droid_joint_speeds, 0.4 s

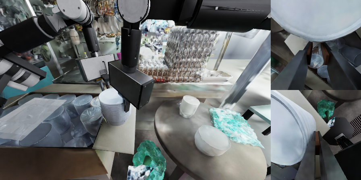R joints 45 106 -4 -65 130 87 127, 379 31 197, 11 10 -99, -71 -68 -15, 0. L joints -30 88 -12 -73 -125 105 55, 488 135 197, -11 -11 -99, -69 72 0, 17. Torso joints 372. Base. Camera 128 -2 450, 83 0 -55, 0 -100 0

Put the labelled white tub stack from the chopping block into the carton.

[0.00, 0.00, 0.00, 0.00, 0.00, 0.00, 0.00, 1.00, 0.00, 0.00, 0.00, 0.00, 0.00, 0.00, 0.00, 0.79, 0.000, 0.005, 0.047, 0.000]
